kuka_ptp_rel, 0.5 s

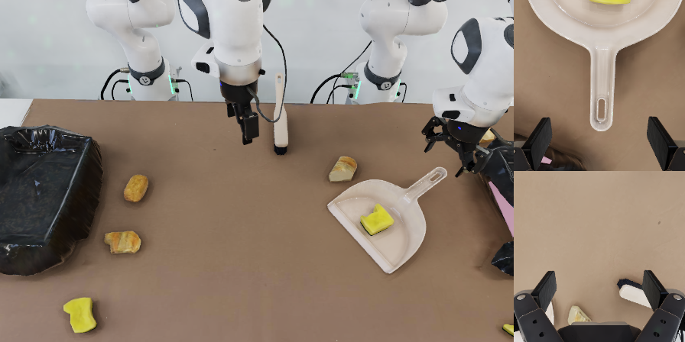R joints 4 4 31 -104 -2 108 104, 476 -71 230, -1 0 -100, -92 -40 1, 88. L joints -7 -8 3 -126 0 120 55, 510 410 160, -1 0 -100, -81 -59 1, 87. Camera 1075 -42 880, -60 1 -80, 0 100 2

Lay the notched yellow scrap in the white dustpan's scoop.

END
